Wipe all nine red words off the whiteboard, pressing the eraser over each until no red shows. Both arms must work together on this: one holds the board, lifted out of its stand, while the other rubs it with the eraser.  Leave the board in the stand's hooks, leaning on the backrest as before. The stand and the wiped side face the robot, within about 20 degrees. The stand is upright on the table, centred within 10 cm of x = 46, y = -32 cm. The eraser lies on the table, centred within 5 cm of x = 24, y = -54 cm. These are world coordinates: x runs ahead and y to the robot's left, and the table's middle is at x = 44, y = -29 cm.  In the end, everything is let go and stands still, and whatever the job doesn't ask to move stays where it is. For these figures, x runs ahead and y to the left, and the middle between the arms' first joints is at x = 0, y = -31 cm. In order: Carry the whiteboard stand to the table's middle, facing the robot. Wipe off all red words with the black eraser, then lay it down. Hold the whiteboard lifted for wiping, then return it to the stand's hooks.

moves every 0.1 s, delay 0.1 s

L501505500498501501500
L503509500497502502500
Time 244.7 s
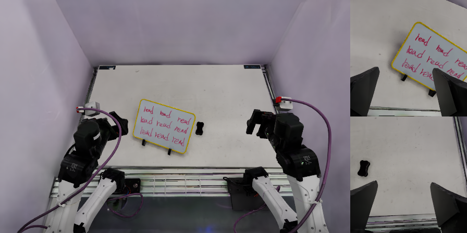C559 R586664348504545589599507492084 L444664350506537593595470506084

L506520501493505504494
L508530501489508506494
L511543501484511509490
L514550501482514511494
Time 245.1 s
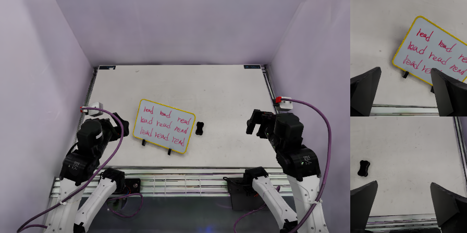C559 R586664348504545589599507492084 L445669351508542590596473505078

L515554500480515512490
L516554499480516512494
L517553499480517511490
L517553499481517511494
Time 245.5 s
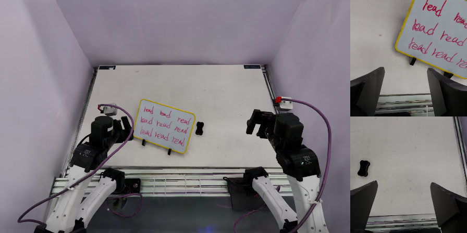C559 R586664348504545589599507492084 L449687351512563576599485496066

L516552499481517511490
L517550500483518510494
L517547502484517509490
L518546503485517508494
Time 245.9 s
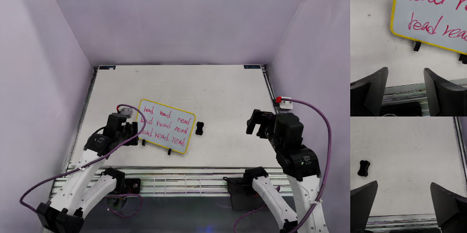C559 R586664348504545589599507492084 L453705350513581557599495484055

L517540504487516507492
L516536505489515506500
L512525505493512504495
L510517504496509502500
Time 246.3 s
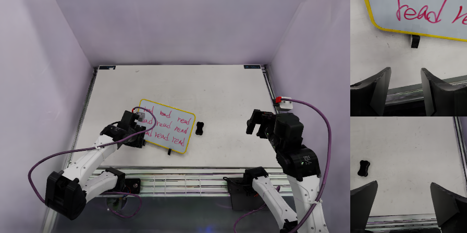C559 R586664348504545589599507492084 L456717350512591540596499473047

L508508504499506500500
L506504502500504500500
L504502500501503499500
L503500499501503499500
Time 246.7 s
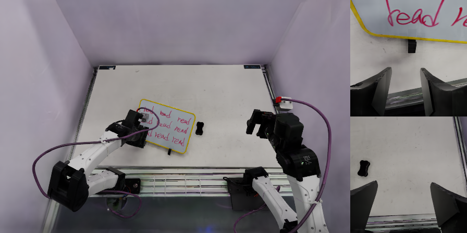C559 R586664348504545589599507492084 L458720351512592537595500469045

L502500499
L502500499
L502500499
hold
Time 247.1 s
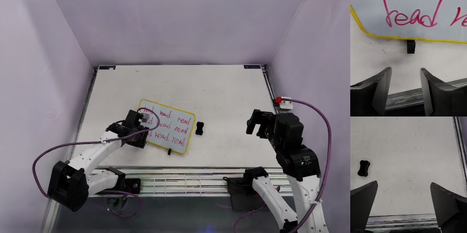C559 R586664348504545589599507492084 L458720351512592537595500468045

hold
hold
hold
hold
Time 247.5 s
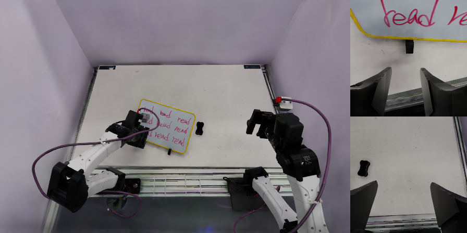C559 R586664348504545589599507492084 L458720350514592538594500467045

hold
L501503502
L503506503
L506513506
L508519509
L507524511
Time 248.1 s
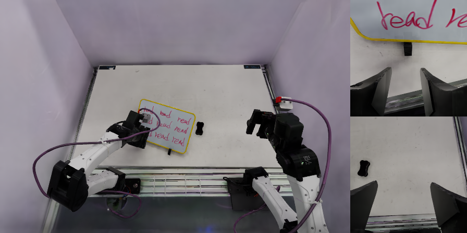C559 R586664348504545589599507492084 L460722351514592538594500466045

L506524513
L505518513
L504513513
L503507510
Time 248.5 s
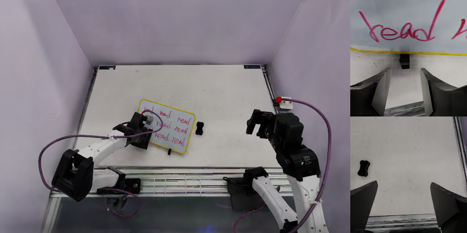C559 R586664348504545589599507492084 L461729353514592536594500465045

L502504507
L500502504
L499502503
L499502501499498501460
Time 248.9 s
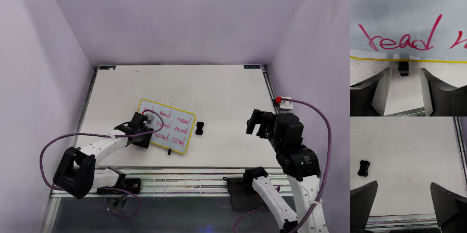C559 R586664348504545589599507492084 L462730355515591538594500465045

L498503501499499501460
L498502501499499501467
L499501500499499501487
L499501500499499501487
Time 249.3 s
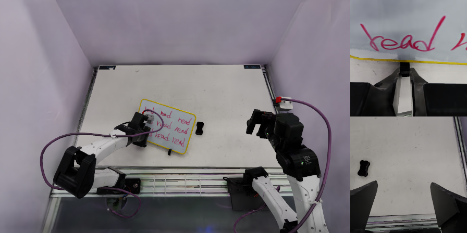C559 R586664348504545589599507492084 L462730355515591538594500465013

L499501500499499501487
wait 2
R496504502499500500500
R493508504497500500500
R485518509493501500500 L499500500
R480528514490503500500 L499499500
R474540520486506500500 L500498501499498500490
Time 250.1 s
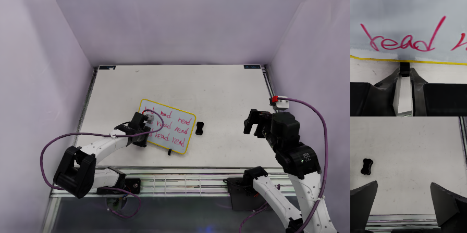C559 R582666350501548588600507495084 L462730355514591538594500465013

R471546523484508500500 L500497502499497500490
R469547526485510500494 L502496505499492500490
R465546527486510501494 L503495508499488500490
R462544528488509502493 L505494513499483500490
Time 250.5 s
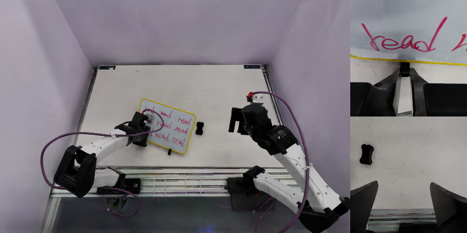C559 R570683357504568573600503493079 L462730356513592538595500469013

R460542529489508503500 L507494517500478500490
R459541529489508503500 L509494520500474500490
R457540529489507504500 L510494523501471500490
R454536529489505505495 L511494525501470499490
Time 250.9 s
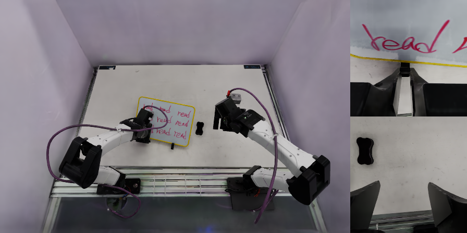C559 R560699363510580559599498487076 L465730360506592538599501483013

R450534530489504507495 L511494526502469499490
R450534529489504507495 L511495526502470499490
R450536526489503506500 L511495525503471500490
R457533521490503505500 L509495522503474500490
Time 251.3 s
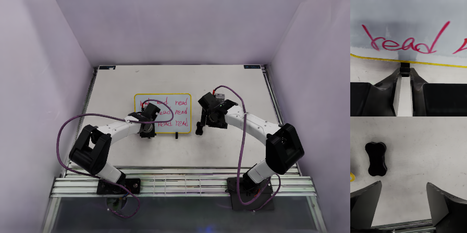C559 R548713372511589545598496483071 L469730366496593537600501508013

R463530516492502505500 L507496519503478500490
R474521510495502504500 L503496514503483500490
R481513507497501504500 L501497511503487500490
R487504504499500503500 L500497508503491501490
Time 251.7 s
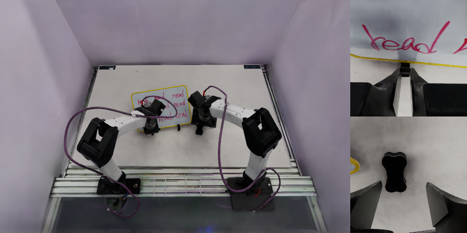C559 R539725377510593535598497480071 L471730371489593536597501525013

R490498503 L499497507502494501490
R493495502 L500496507502495501490
R494495501 L500496507502496501490
R495495501 L499496506502497501490
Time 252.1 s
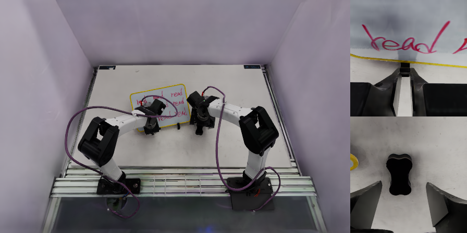C559 R538727377509594534598498480071 L471730371488592536596501529013

R496496501 L499497506502497501490
R497497500 L499497505502498501490
L499497505502498501490
L499497504
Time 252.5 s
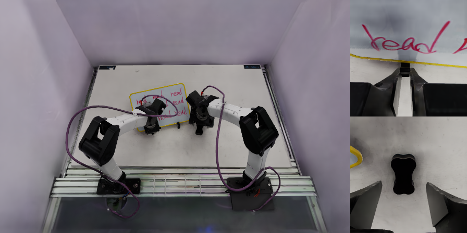C559 R536726378507593535598499481070 L472730372487592536595501531013

R502500499 L499497504
R502501499 L499497503
R502501499 L499497503
R502500499 L499497503
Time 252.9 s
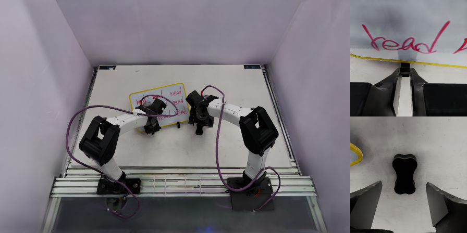C559 R536725378507593535598500481070 L472730372487592536595501532013

R502501499 L499497503
R502500499 L499497503
R502501499 L500498502
L500498501
hold
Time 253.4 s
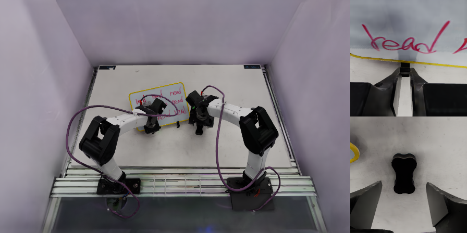C559 R536725378507593535598499481070 L471730372486592537595502532013

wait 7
R501503500
R500506500
R500511500500501500494
R500514500500501500494
R500517500500501500488
R499517502501501500491
